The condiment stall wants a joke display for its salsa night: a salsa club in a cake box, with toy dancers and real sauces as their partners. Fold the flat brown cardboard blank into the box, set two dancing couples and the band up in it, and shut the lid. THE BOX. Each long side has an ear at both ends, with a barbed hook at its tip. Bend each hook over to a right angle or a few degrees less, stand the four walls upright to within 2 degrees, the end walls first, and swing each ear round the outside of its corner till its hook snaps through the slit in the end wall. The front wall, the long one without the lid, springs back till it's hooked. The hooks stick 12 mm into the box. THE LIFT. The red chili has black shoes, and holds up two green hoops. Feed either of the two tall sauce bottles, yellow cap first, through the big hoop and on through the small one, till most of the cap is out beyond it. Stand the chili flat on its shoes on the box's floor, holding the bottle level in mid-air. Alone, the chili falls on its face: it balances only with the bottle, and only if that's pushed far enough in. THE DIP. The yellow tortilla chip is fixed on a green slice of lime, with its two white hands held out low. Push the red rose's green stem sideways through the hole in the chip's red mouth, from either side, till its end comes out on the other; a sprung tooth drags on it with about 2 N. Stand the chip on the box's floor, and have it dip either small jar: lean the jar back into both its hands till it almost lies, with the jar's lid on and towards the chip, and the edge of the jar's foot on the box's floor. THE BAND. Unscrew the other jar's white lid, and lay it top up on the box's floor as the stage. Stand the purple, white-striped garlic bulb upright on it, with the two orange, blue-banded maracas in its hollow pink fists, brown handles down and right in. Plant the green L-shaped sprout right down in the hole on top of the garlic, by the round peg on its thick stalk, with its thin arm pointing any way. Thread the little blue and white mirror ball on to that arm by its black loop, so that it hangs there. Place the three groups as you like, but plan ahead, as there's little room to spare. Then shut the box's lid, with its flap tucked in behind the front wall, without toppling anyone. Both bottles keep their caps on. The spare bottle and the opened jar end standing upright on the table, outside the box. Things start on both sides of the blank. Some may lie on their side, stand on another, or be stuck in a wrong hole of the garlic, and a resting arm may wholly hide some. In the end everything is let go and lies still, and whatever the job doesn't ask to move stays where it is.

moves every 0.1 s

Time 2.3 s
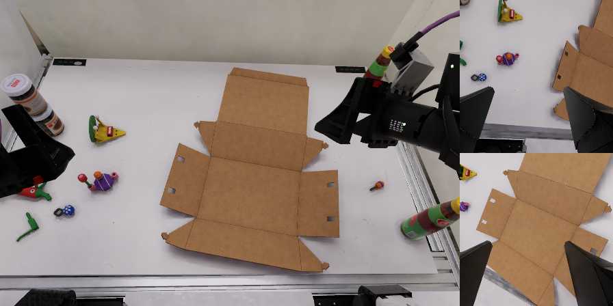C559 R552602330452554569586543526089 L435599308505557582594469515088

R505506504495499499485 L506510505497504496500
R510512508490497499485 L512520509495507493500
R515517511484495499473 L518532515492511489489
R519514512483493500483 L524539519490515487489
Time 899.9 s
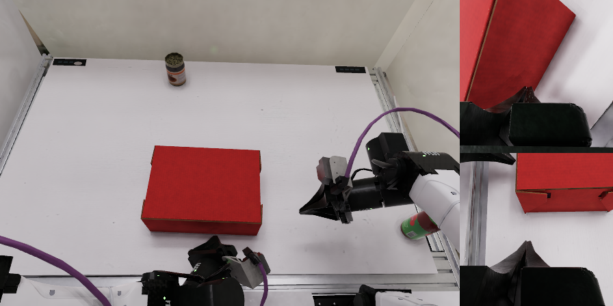C559 R541641299412548499504508600000 L502665290542550575543562435003

R497483511507501506500 L505500490497503498500
R497484511507501505500 L505500490497503498500
R497484511507501505500 L505500490497503498500
R497484511507501505500 L505500490497503498500
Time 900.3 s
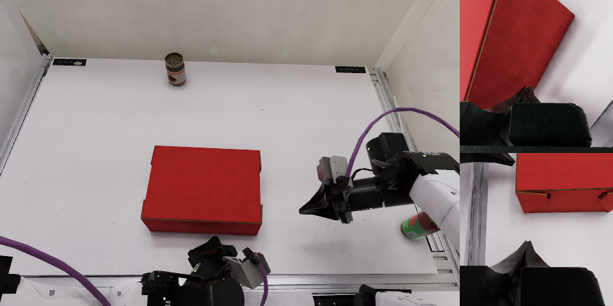C559 R541641299412547499504508600000 L502665290543550575544561434003

R497484511507501505500 L505500491497503499500
R497484511507501505500 L503501494498503499500
R497484511507501505500 L502502496
R497484511507501505500 L502502497
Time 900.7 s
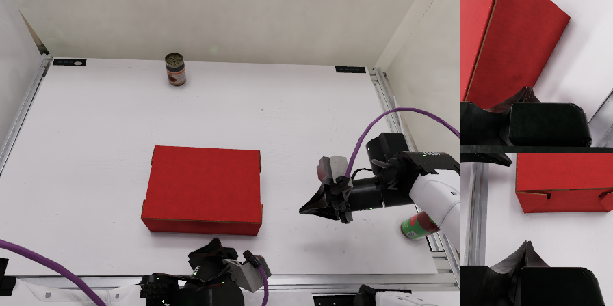C559 R541640300412547500504508600000 L502664289544550575544561434003

R497484511507501505500 L502503497
R498485511507501504500 L502503497
R499488509506501503500 L502503497
R499493505504500502500 L502503497
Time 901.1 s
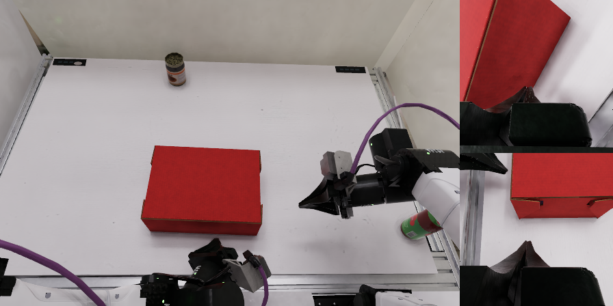C559 R541637302410544502504504600000 L502664289544550575544561433003

R500496502503500501500 L502503497
R500497502 L502503497
R500497502 L501502498
R500498502 L501502498
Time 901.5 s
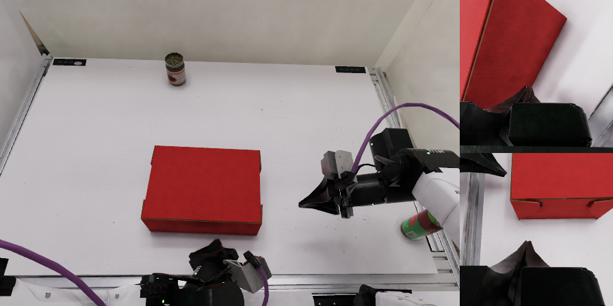C559 R541637302410543502504504600000 L503665288545551573543560432003

R500498502
R500497502
R500498501
R500498501
R500498501 L497486496499499499500
R500498501 L494471493498499498500
R500498501 L484452493496495491510
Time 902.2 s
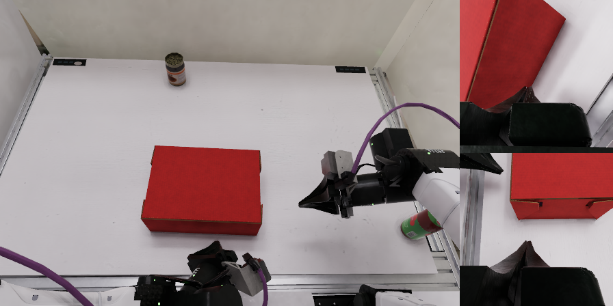C559 R541637302410543502504503600000 L503660286547551572544558431004

R500498501 L477438497493491485510
L467440507490488483519
L461448516488486485512
L457461527485485489519
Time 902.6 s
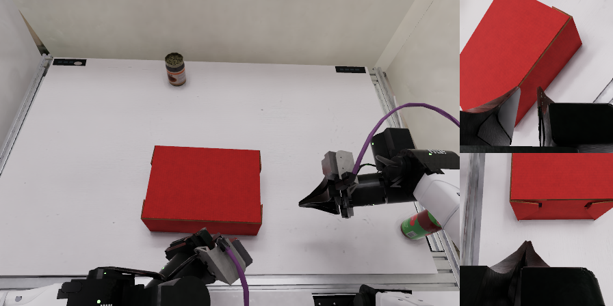C559 R541637302410543503504502600000 L497638287552544573562539432025

L455470536482484492512
L459481535482487495514
L463488530482490497507
L467494525483493498500
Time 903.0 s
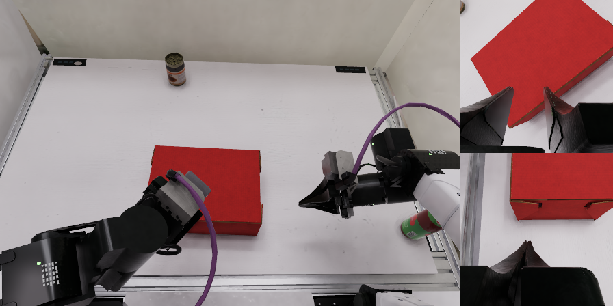C559 R541637302410543503504502600000 L484628300544549575577523440040

L479500514486497499500
L478498512487497499500
L475497512486496498500
L468492518485494497500
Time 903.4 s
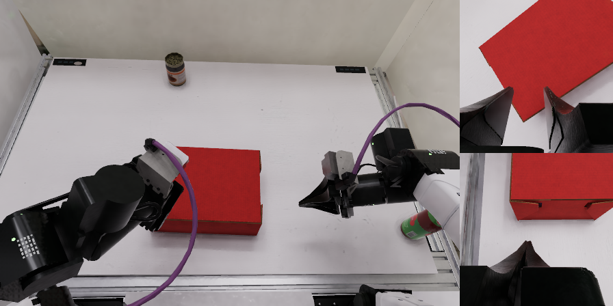C559 R541637302410543503504502600000 L476626306540556572582514444040

L473493515489494498500
L474496510489496500500
L472500506487497501500
L463498510486495501500
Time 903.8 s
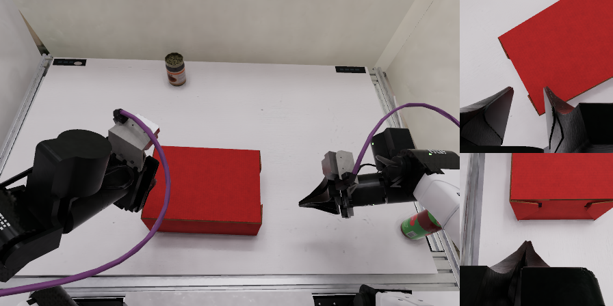C559 R541637302410543503504502600000 L466623311535561571587506451040

L469498509489495502500
L471501504488497502500
L469502500487497502500
L463500502486496502500
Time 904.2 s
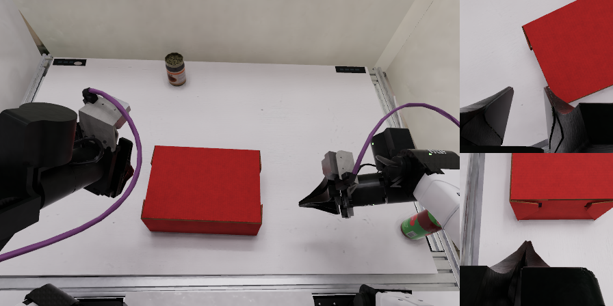C559 R541637302410543503504502600000 L455621315529567569591502460040

L468500502489496502500
L476502497490499502500
L481504495490500502500
L480502495491499501500
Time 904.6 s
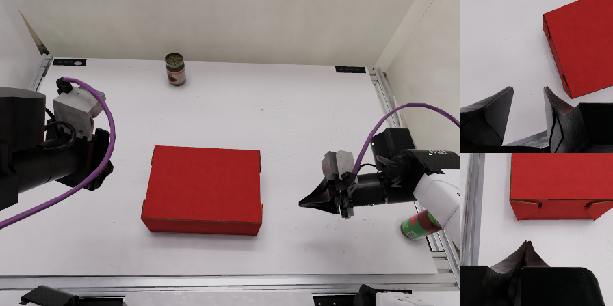C559 R541637302410543503504502600000 L447620315524572566594500465040

L480500498492499501500
L484502497493500501500
L489502497494501501500
L491502497494501501500
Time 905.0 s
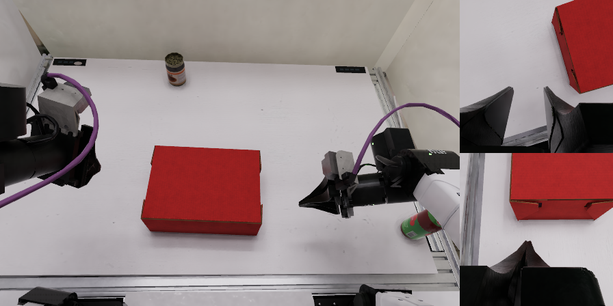C559 R541637302410543503504502600000 L442620315522574563595500468040

L492501498495500501500
L490500499495500500500
L489501499495499500500
L491501499495500500500
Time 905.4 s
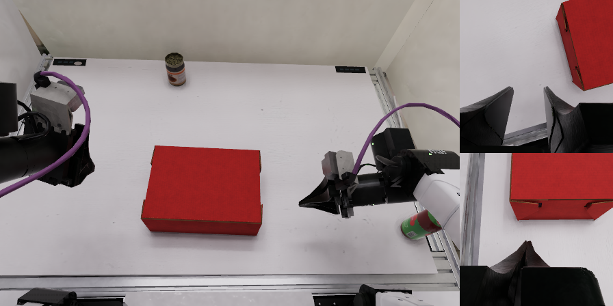C559 R541637302410543503504502600000 L439619314520575562595500470040

L495501499496501500500
L498502499496502500500
L499502499497501500500
L498501500
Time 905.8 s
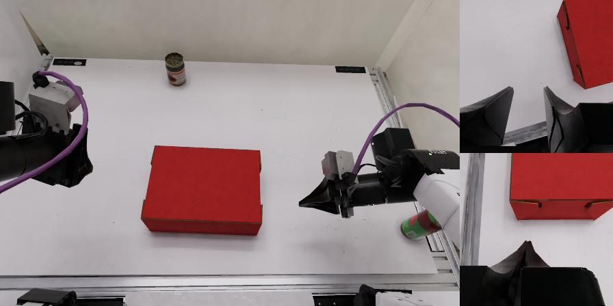C559 R541637302410543503504502600000 L439620314520576561595499469040

L498501500
hold
hold
hold
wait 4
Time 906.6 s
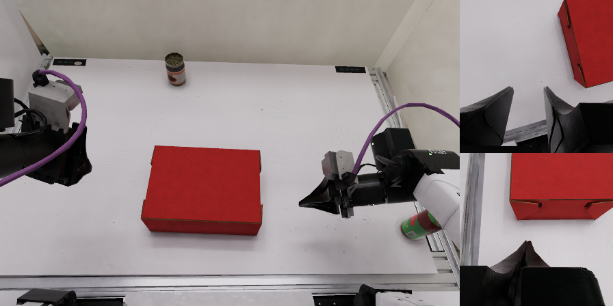C559 R541637302410543503504502600000 L438620314520577560595499469040

hold
hold
hold
hold
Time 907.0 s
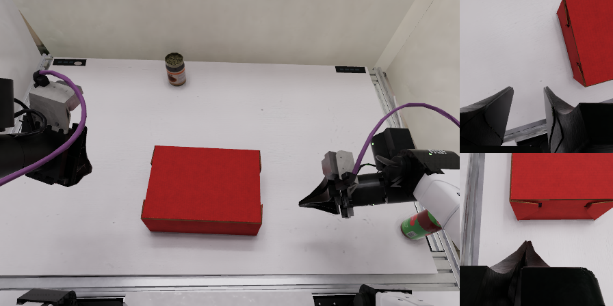C559 R541637302410543503504502600000 L438620314521578560595499469040

hold
hold
hold
hold
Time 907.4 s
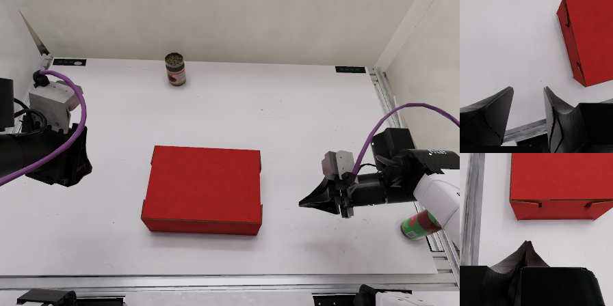C559 R541637302410543503504502600000 L438620314521578560595499469040

hold
hold
hold
hold
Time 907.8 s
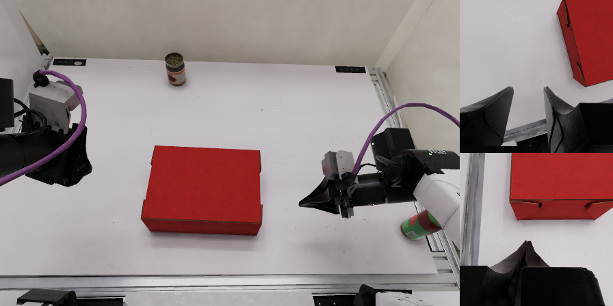C559 R541637302410543503504502600000 L438620314521578560595499469040

hold
hold
hold
hold
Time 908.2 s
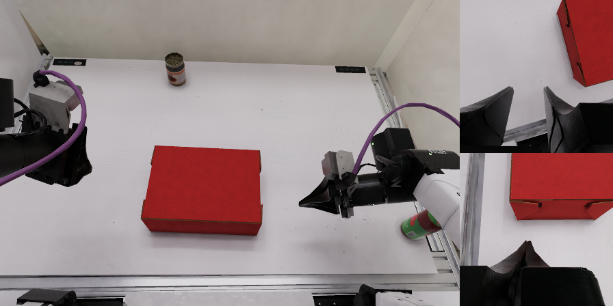C559 R541637302410543503504502600000 L438620314521578560595499469040

done
